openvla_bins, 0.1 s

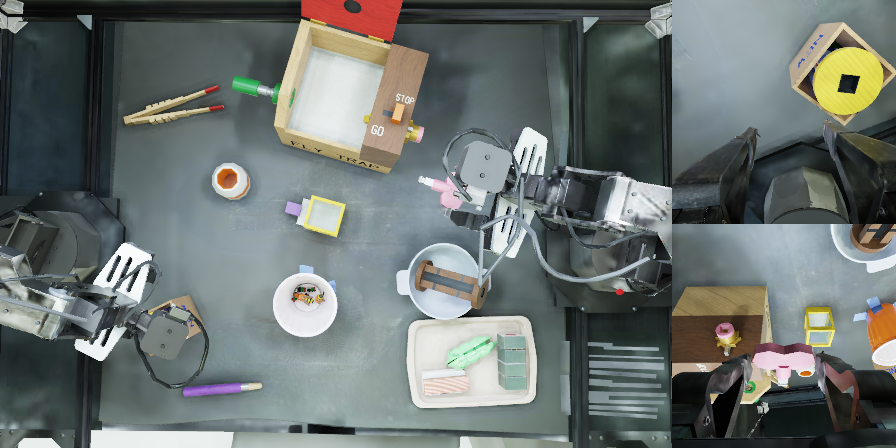R 163 -46 693, -53 -11 84, -29 95 -6, 53. L -282 104 761, 10 5 99, -42 91 -1, 50. Camera 910, 0 -6 -100

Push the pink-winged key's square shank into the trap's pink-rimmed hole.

132 124 130 128 128 130 160 128 132 127 128 126 131 198
